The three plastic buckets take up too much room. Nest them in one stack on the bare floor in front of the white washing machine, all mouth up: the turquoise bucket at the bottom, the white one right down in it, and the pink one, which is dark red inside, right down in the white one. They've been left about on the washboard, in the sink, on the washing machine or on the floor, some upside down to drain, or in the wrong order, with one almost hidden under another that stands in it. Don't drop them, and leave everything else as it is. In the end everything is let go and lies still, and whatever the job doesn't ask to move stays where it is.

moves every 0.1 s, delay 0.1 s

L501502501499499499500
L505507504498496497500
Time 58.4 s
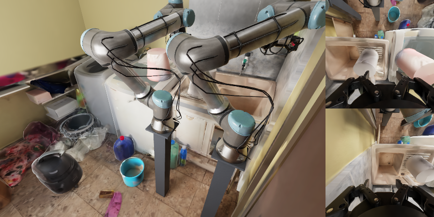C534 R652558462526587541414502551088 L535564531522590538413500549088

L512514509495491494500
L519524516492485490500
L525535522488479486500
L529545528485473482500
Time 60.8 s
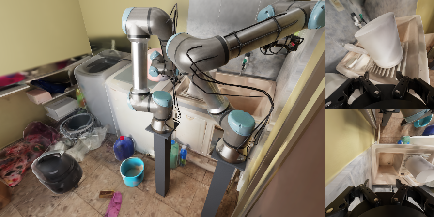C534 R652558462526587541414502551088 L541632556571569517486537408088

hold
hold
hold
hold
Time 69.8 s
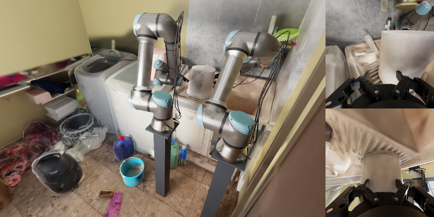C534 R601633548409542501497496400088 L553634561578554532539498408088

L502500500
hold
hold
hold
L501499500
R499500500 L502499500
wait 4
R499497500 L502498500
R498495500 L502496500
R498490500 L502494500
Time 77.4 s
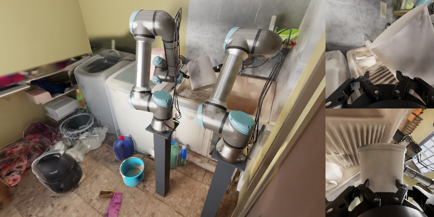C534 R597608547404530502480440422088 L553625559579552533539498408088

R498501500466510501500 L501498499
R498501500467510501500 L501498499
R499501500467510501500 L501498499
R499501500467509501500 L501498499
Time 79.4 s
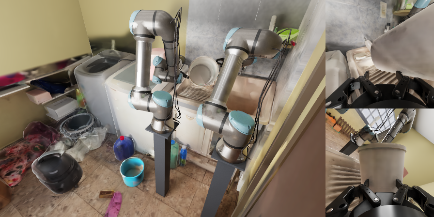C534 R597608546404529502476419553088 L553625559579552533539498408088

R499502500467510501500 L501498499
R499502500466510501500 L501498499
R499502500466510501500 L501498499
R499502500466510501500 L501498499
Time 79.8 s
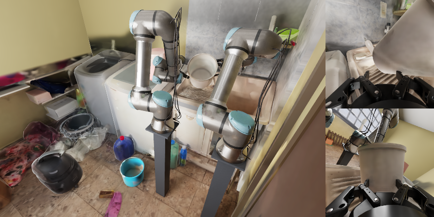C534 R597608546404529502482436575088 L553625559579552533540498408088

R499502500466510501500 L501498499
R499502500466510501500 L501498499
R499502500466510501500 L501498499
R499502500467510501500 L501498499
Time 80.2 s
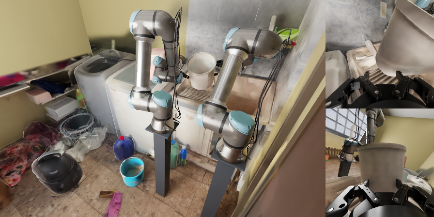C534 R597608547404529502490460591088 L553625559579552533540498408088

R499502500468510501500 L501498499
R499502500469509501500 L501498499
R499502500472508501500 L501498499
R499501500475507501500 L501498499
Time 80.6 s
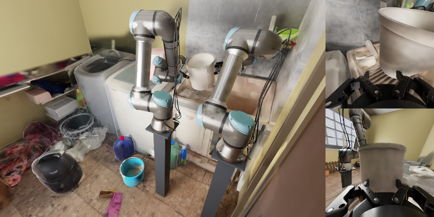C534 R597608547404529502498485599088 L553625559579552533540498408088

R499501500482505501500 L501498499
R499501500488503501500 L501498499
R499502500494502500500 L501498499
R499502500497501500500 L501498499
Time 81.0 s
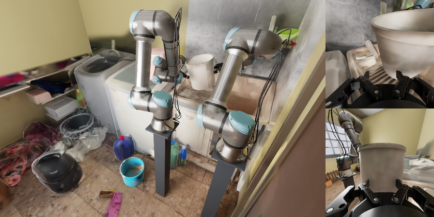C534 R597608547404529502503501600088 L553625559579552533540498408088

R499502500 L501498499
R499502500 L501498499
L501498499
L501498499
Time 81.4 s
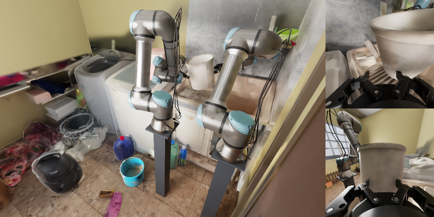C534 R597609547404529502503503600088 L553625559579552533540498408088

L501498499
L501498499
L501498499
L501498499
L501498499
R499504500 L501499499
R500508500 L502501499
R500513501 L501504500
R501518501 L501506500
R502522501 L501508501
R502525501 L501508501
R502526501 L501509501
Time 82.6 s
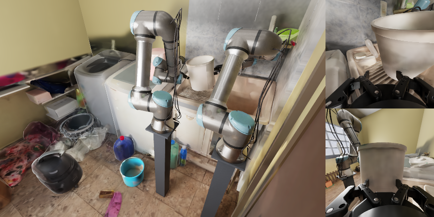C534 R597612547405530503504503600088 L553627559579552533540498408087

R502526501 L501509501
R502526501 L501508501
R502526501 L501508501
R502526502 L502508501
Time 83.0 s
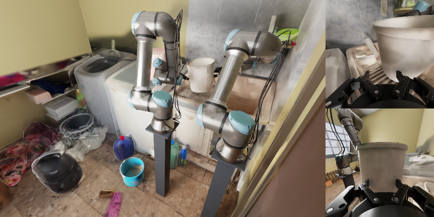C534 R598617547405530503504503600088 L553630560579552533540498408087

R502526502 L502508501
R502526501 L502509501
R501526501 L502509501
R501526501 L502509501
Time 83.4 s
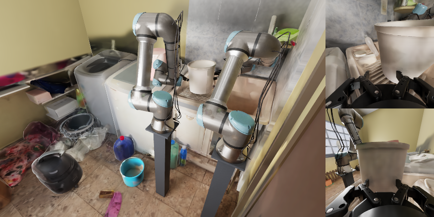C534 R599623547405530502503503600088 L553632560579552533540498408087

R501526501 L502509501
R501526501 L502509501
R501526500 L502509500
R500524500 L502509500
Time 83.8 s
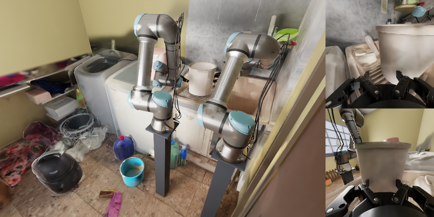C534 R599629548405530503504503600088 L553635561579552533540498408087

R500522500 L502509500
R499518500 L502508500
R499515500 L501508499
R503511499 L497505499
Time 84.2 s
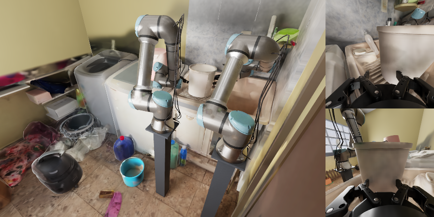C534 R600634548405530503504503600088 L553637561579552533540498408088

R507507499 L493503500
R512504499 L489500500
R516501499 L485498501
R518496500 L483494501
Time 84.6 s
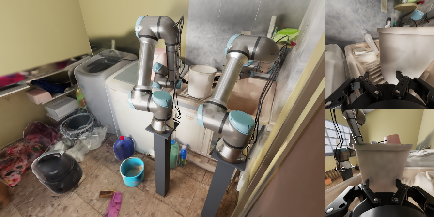C534 R600635548404529502503503600088 L552638561579551533539498408088

R517492500 L483489501
R515487500 L485484501
R513484499 L487480500
R510487499 L490478500
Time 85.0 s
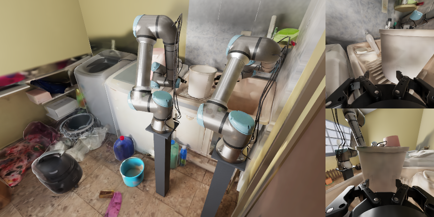C534 R604633548404529502503503600088 L548636561579552532539498408088

R507490499 L491477500
R504493500 L493476499
R503496500 L494475499
R502498500 L495475499
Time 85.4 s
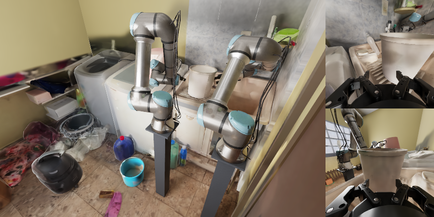C534 R606631548404529502503504600088 L546631561579552532539498408088

L497475498
L498475498
L499475497
L499476496503505503500
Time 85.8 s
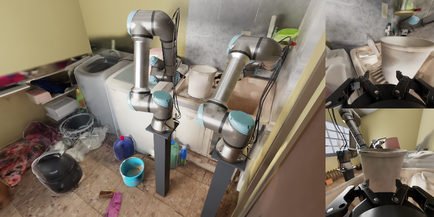C534 R606630548404529502503503600088 L545625560579552532539498408088

L500476496504510506500
L501477495506517510500
L501477495508521513500
L502477494509524515500
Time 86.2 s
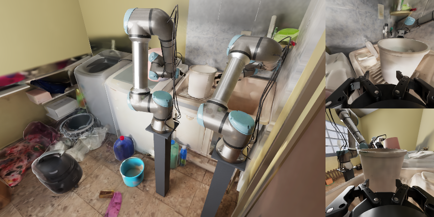C534 R606630547404529502503503600088 L546620560579554528532502405088

L502478493509525516500
L503478492509526516500
L503478492509527517500
L503478491509527517500
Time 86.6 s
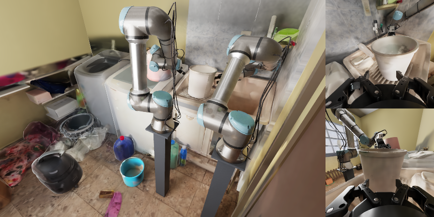C534 R606630548404529502503503600088 L546615558576563517512512401088

L503478491509527517500
L504479491510527517460
L504479491510527517460
L505480491510527517460
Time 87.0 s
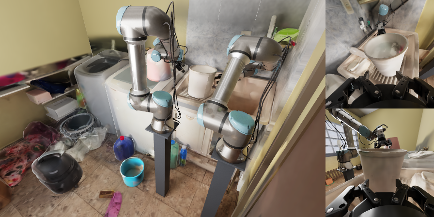C534 R606630547404529502503503600088 L547610557569572506487520403088

L505480490509527517490
L505480490509527517469
L506480490509527517483
L506480490509528517500
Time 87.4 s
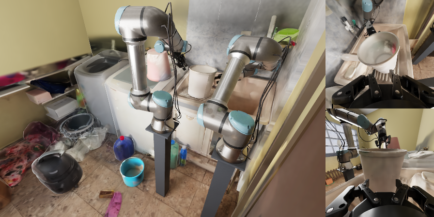C534 R606630547404529502503503600088 L549606555558581498463524410048

L507481489509528517500
L507482489509528517500
L507483489509527517500
L505486491507521513500
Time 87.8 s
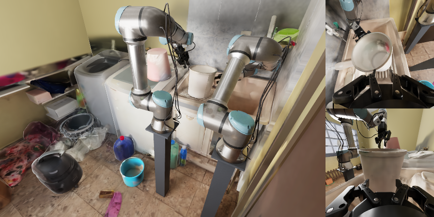C534 R606630548404529502503503600088 L550602552545589492440523423046

L505487491507519512500
L505488491507518512500
L505490492506517511500
L506491492506516511500
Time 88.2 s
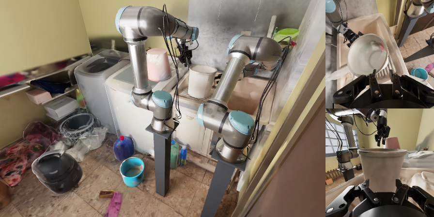C534 R606630548404529502503503600088 L552599550533594491426520436046

L506492492506516510500
L505492492505515509500
L505493492505513508500
L504494493504512508500
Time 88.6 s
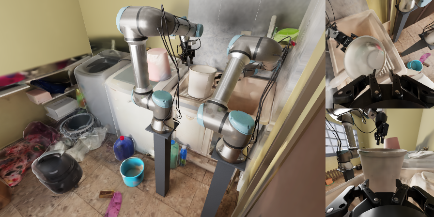C534 R606630547404529502503503600088 L553597548524597492416516447046

L504495493504511507500
L504496494504511507500
L504496494504510506500
L503497494503509505500
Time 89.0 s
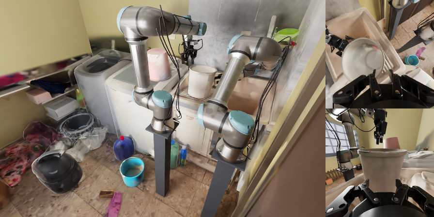C534 R606630547404529502503503600088 L555596547517598493411512456046

L503497495503508505500
L502497495502506504500
L502498496502506504500
L501498496502505503500
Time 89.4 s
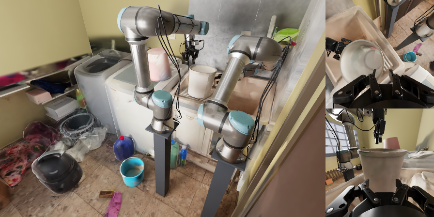C534 R606630547404529502503503600088 L556596546512599495408509463046

L501499496502505503500
L501499496502505503500
L501499496502505503500
L501500496502505504500
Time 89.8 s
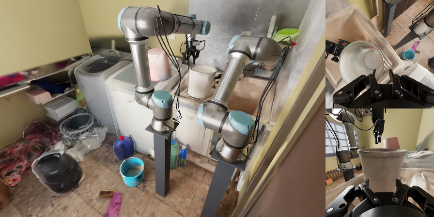C534 R606630547404529502503503600088 L556596545510599496406508467046

L501500496502506504500
L501500496502506504500
L501500496501506503500
L501500496501505503500
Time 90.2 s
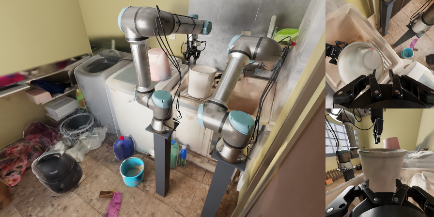C534 R606630547404529502503503600088 L557596544506600497404505471046

L501500497501504503500
L500499498501503502500
L500499498
hold
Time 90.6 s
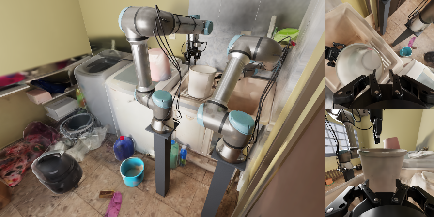C534 R606630547404529502503503600088 L557596544504600498403503475046

hold
hold
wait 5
L500506500500500500492
L501512499500500501492
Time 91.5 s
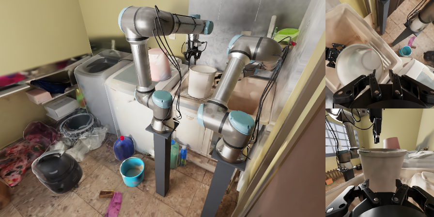C534 R606630547404529502503503600088 L557596543503600498403503476046

L501517498500500501492
L502520498
L501522498
L501522499
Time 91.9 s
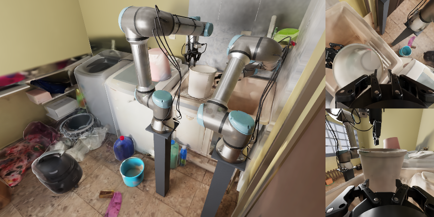C534 R606630547404529502503503600088 L557599543503600498403502476038

L501522499
L500522500
L500522500
L500521500
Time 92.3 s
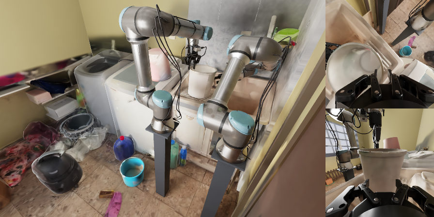C534 R606630547404529502503503600088 L557604542503600498403502476038

L500517500
L500516500500500500490
L500515500500500500490
L500511500500500500462
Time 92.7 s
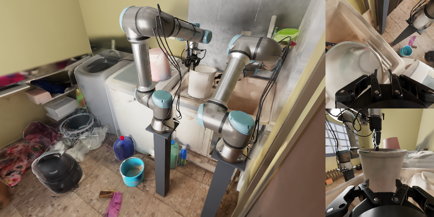C534 R606630547404529502503503600088 L557609542502600498403502476038

L501508501500500500462
L501505501500500500469
L501503501500500500472
L501502501500500500483
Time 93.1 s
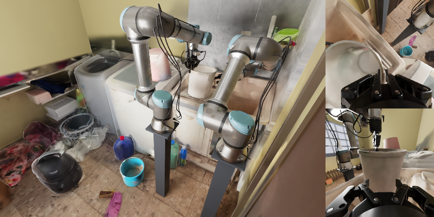C534 R606630547404529502503503600088 L557611542503600498403502476013

L500501500500500500491
L500501500500500500491
L500501500500500501491
hold
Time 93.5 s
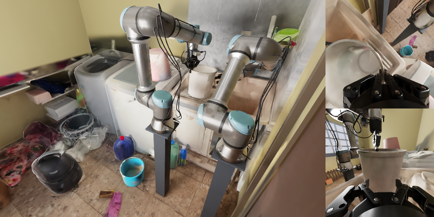C534 R606630547404529502503503600088 L557611542503600498403502476009

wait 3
L500497500
L500493500
L500487500
L500481500
L500483500
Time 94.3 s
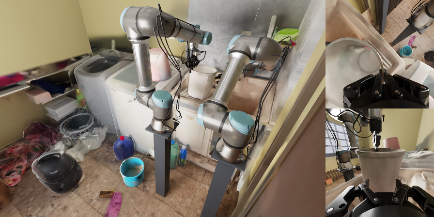C534 R606630547404529502503503600088 L557610542502600498403501476008

L501480500500500499493
L501478500500500499493
L501482501500500499493
L501486501
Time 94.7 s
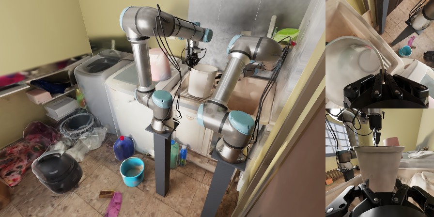C534 R606630547404529502503503600088 L557606542502600498403501476007

L501490501
L501493501
L501495501
L500496501
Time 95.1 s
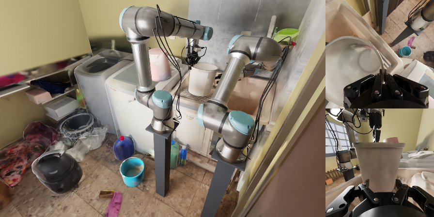C534 R606630547404529502503503600088 L557604542502600497403501476007

L500498500
hold
hold
hold
